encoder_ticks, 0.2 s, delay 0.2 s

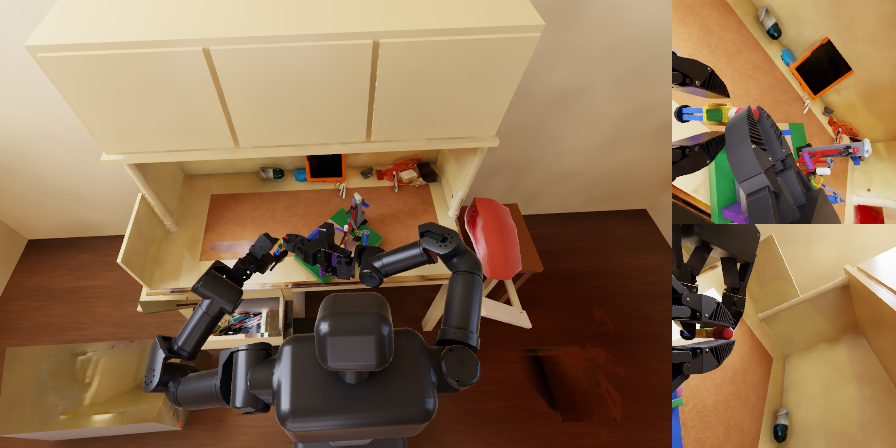R joints 82 -160 -56 -109 -108 -31 -21, 485 183 190, 55 81 -20, 74 -58 -33, 15. L joints -9 55 0 -140 39 65 -16, 481 211 156, 69 -44 -57, -67 -69 -28, 38. Camera -165 36 1249, 55 -2 -83, -5 -100 -1
2981,229,1416,809,815,1694,1813,15,1941,2673,2051,457,2495,2789,1865,38

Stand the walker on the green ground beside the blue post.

2981,229,1416,809,815,1694,1813,0,2075,2690,2267,371,2546,2827,1812,39
